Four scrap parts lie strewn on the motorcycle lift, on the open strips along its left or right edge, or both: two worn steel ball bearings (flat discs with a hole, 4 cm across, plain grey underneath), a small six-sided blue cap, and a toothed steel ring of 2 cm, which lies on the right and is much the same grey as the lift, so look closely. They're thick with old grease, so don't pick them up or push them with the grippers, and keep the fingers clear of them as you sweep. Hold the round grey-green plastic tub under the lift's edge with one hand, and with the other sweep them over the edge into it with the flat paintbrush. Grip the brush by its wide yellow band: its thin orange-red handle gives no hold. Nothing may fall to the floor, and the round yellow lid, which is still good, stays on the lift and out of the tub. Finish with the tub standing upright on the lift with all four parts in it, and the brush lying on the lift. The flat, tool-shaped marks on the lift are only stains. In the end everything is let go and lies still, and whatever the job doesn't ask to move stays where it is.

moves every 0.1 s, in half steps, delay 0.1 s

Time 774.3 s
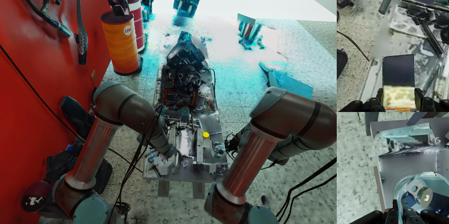C549 R610763391477597504405477522008 L492774421495597522598500522053

R498524500 L500526500
R498518500500500500528 L500518500500502500519
R500512500500500500528 L500512498500502500519
R500508502500500500528 L498506498500502500519
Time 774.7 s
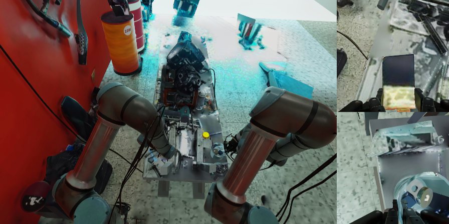C549 R610765391477597504405477522008 L493777421495597522598500521053

R500506500500500500528 L498504498500500500519
R500504500500500500516 L498502498500500500515
L498502498
L498502498
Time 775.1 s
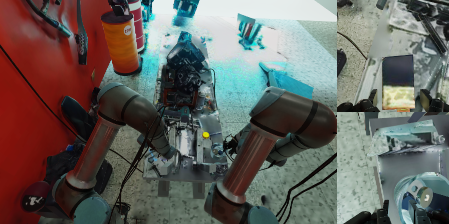C549 R610765391477597504405477522036 L493777422495597522598500521072

L498504498
L498504498
L498504498
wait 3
R500472502 L498474498
R500444502 L498446498
R500418502 L498418498
R500400502 L500400500
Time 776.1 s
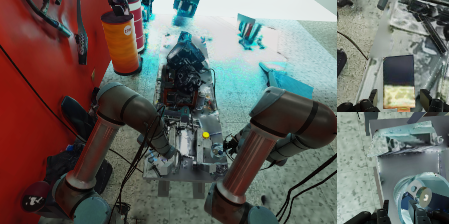C549 R609762391477597503405477522036 L492774421495597522598500521071

R522392500 L478392502
R542388497 L458388501
R550386498500500500540 L450386502500500500516
R552386497500500500540 L449386500500500500516
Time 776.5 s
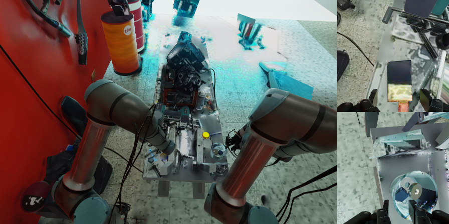C549 R612750391477597503405477522036 L490762422495597522598500521071

R538412498500500500540 L462412500500500500516
R526438500500500500540 L476440500500500500515
R516464499500500500538 L486466498
R508480501500500500523 L494482499
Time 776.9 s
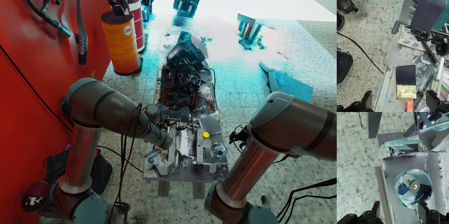C549 R616740391477597503405476522077 L485752422495597522598500522087

R506488501500500500512 L498490498
R504494501500500500512 L498494498
R502496502 L500496498
R502496500
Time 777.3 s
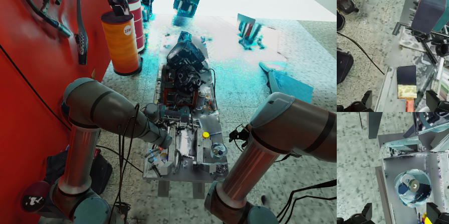C549 R617739391476597503405476522088 L485751422495597522598500522087

R502496500
hold
hold
hold
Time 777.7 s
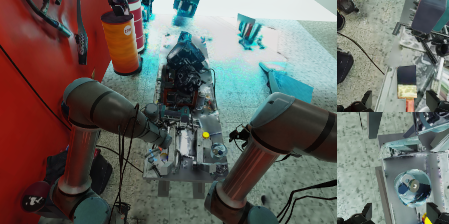C549 R617739391476597503405476522088 L485751422495597522598500522087

hold
hold
hold
hold
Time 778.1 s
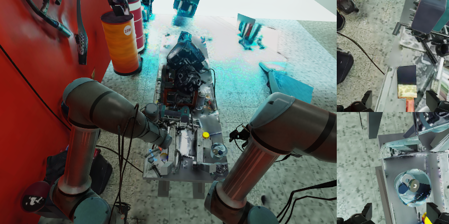C549 R617739391476597503405476522088 L485751422495597522598500522087

hold
hold
hold
hold
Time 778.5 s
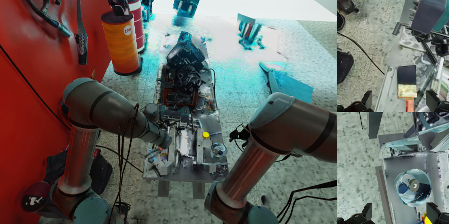C549 R617739391476597503405476522088 L485751422495597522598500521087

done
